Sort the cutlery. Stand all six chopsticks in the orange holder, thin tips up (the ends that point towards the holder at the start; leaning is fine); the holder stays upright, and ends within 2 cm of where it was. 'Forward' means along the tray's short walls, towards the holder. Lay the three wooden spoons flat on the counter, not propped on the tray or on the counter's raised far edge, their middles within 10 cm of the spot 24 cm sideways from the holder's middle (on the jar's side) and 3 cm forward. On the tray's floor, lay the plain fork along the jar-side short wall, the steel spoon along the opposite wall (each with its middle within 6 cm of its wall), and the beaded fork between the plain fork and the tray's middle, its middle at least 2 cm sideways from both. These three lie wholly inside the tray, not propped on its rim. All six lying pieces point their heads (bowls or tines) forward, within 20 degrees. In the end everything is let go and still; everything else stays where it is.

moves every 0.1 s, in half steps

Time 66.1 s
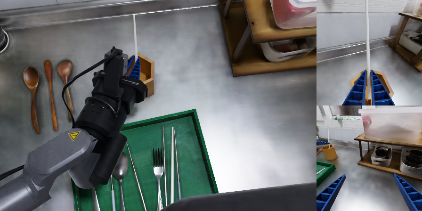C571 R606660292454525585588501548101e587648192 L488680340531531590595491470014e417640236

L500500500500500498511
hold
hold
hold
hold
L498488498
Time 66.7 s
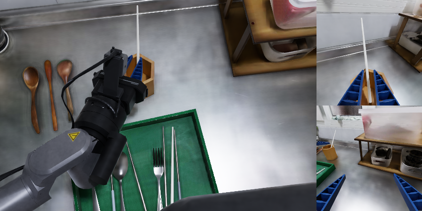C571 R606660292454525585588501548101e587648192 L488679340531531590595490470020e417640236

L497476494
L495470493
L497472492
L497472492
L498484496
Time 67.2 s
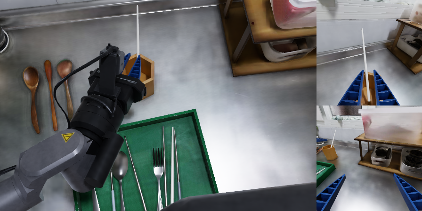C571 R606660292454525585588501548101e587648192 L488673338531531590595489471020e413637236

L496484496500500502495
L495476491500500502495
L497470492
L497472492
L497472492
